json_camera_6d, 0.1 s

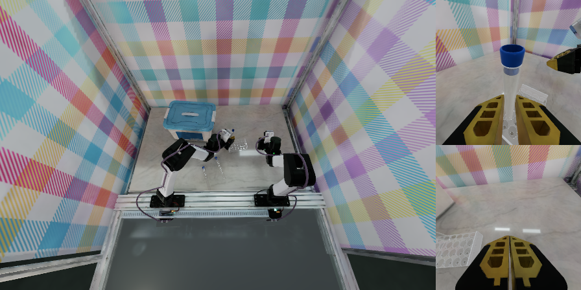R 293 -41 1036, -16 -54 83, 99 -5 16, 0. L 95 -56 1027, 72 -45 52, 67 63 -39, 14. Camera 963, -2 -51 -86
{"right": {"position": [0.293, -0.041, 1.036], "rotation": [0.046, -0.843, -0.535, 0.986, -0.048, 0.159], "gripper": 0.000}, "left": {"position": [0.095, -0.056, 1.027], "rotation": [0.155, -0.631, -0.760, 0.672, 0.631, -0.387], "gripper": 0.014}}

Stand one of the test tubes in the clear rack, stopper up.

{"right": {"position": [0.293, -0.041, 1.036], "rotation": [0.046, -0.843, -0.536, 0.986, -0.048, 0.159], "gripper": 0.000}, "left": {"position": [0.094, -0.051, 1.034], "rotation": [0.180, -0.648, -0.740, 0.672, 0.630, -0.388], "gripper": 0.007}}
